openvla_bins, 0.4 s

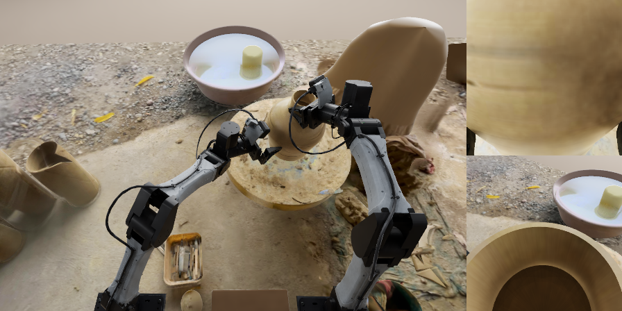R 211 -159 784, -57 -38 73, 78 -54 33, 73. L 128 -61 861, 88 -26 39, 43 78 -46, 98. Camera 892, 0 -50 -87

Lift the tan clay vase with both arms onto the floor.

68 144 102 130 121 118 84 69 144 108 126 116 122 255
